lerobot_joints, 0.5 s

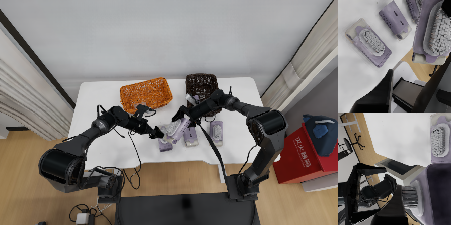R joints 19 103 -61 64 62 -13, 252 -12 222, -20 77 -60, -15 -63 -76, 66. L joints -20 75 -40 -47 52 39, 197 100 235, 3 -65 -76, -52 -66 55, 91. Camera -148 47 1014, 50 -2 -87, -1 -100 1
{"right_j1.pos": 19.1, "right_j2.pos": 103.0, "right_j3.pos": -60.7, "right_j4.pos": 63.5, "right_j5.pos": 62.0, "right_j6.pos": -13.4, "right_grip.pos": 66, "left_j1.pos": -19.7, "left_j2.pos": 75.1, "left_j3.pos": -40.4, "left_j4.pos": -47.1, "left_j5.pos": 52.0, "left_j6.pos": 39.5, "left_grip.pos": 91}

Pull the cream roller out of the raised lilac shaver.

{"right_j1.pos": 19.1, "right_j2.pos": 103.0, "right_j3.pos": -60.7, "right_j4.pos": 63.5, "right_j5.pos": 62.0, "right_j6.pos": -13.4, "right_grip.pos": 25, "left_j1.pos": -23.3, "left_j2.pos": 73.9, "left_j3.pos": -37.5, "left_j4.pos": -51.8, "left_j5.pos": 51.0, "left_j6.pos": 43.5, "left_grip.pos": 92}
